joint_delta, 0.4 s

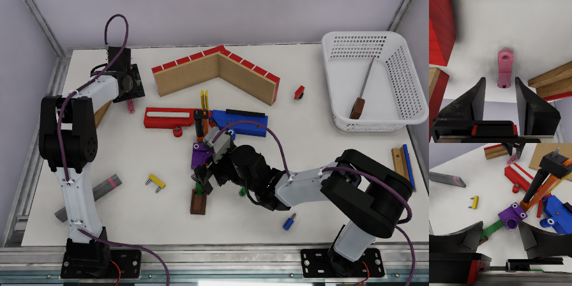R joints 54 94 32 43 0 2, 249 42 70, 55 77 -32, 81 -59 -3, 89. L joints -5 124 89 -16 -12 -15, 525 289 28, 62 16 -77, -25 97 -1, 48. Camera -177 -14 929, 50 3 -87, 0 -100 -3

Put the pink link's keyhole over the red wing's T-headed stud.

R500500500500500500501 L503503490509497495501
